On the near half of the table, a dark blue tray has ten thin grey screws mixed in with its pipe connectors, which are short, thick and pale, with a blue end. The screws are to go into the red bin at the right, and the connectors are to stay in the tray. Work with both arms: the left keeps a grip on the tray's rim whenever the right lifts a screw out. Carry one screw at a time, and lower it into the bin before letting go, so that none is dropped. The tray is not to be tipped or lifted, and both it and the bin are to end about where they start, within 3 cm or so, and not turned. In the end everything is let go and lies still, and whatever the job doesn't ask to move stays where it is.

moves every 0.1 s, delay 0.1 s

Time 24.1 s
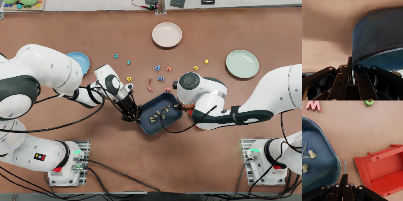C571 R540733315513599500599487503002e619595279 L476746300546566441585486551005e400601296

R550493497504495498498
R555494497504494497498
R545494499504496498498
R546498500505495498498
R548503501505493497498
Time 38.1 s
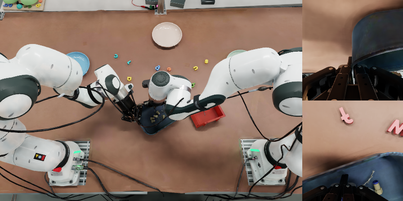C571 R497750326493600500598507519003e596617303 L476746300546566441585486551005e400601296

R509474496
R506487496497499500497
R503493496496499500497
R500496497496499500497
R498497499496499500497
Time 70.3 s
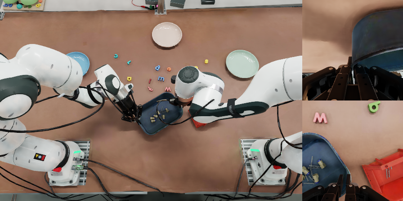C571 R532734321507600500600493494011e617597285 L476746300546566441585486551005e400601296

R457503512502509502500
R467503510502507501500
R467508510502507501500
R470511510502508501500
R470512510502508502500
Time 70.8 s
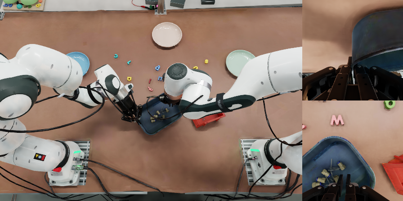C571 R518735323503600498599497485011e611602292 L476746300546566441585486551005e400601296

R473511510502507502500
R478513509503505501500
R483514508503503501500
R487514507503502501500
R489513506503501501500
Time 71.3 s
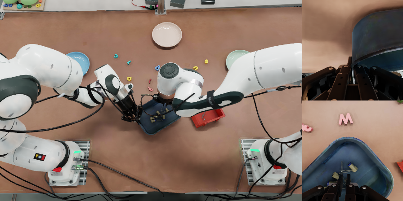C571 R511739325501600497598498478011e606607297 L476746300546566441585486551005e400601296

R490511506504501501500
R491508506504501501500
R493508505504501501500
R494508505504501500500
R495508505504501500500
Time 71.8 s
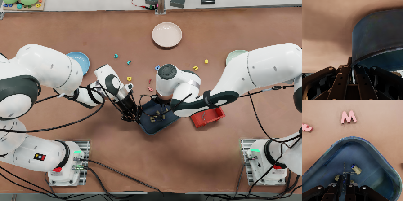C571 R509743325501600496597498477011e604609300 L476746300546566441585486551005e400601296

R495506505504501500500
R495504505504500501500
R496502505504500501500
R496501505504500501500
R497500505504500501500
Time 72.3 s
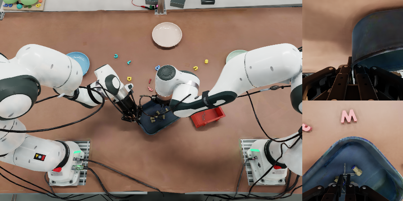C571 R509744325501600496597498477011e603610300 L476746300546566441585486551005e400601296

R497500505504500501500
R497500505504500501500
R497500505504500500500
R497501505504500500500
R498500503504500500500
R498500503503501500500
R498500503
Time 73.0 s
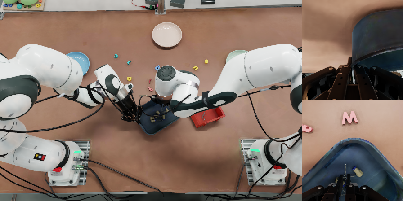C571 R509744326501600497597499477011e603610300 L476746300546566441585486551005e400601296

R498500503
R498500503
R498500503
R498500502
hold
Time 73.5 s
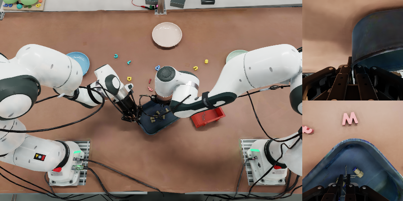C571 R508745326501600499597499476011e603610300 L476746300546566441585486551005e400601296

hold
hold
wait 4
R500505500
R499511501500499500500
R499520500
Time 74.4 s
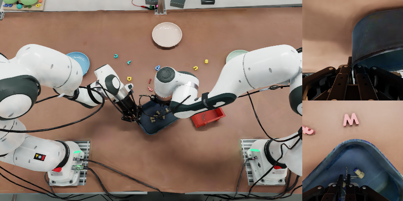C571 R508745327501600500597499476011e602611300 L476746300546566441585486551005e400601296

R499527499
R498529498
R498527498
R498521499
R497515500
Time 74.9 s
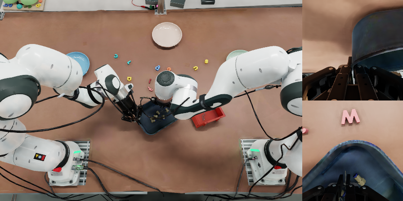C571 R508753327501600500597499477011e599614302 L476746300546566441585486551005e400601296

R497510500
R497507500
R498505500
R498505499
R499505499
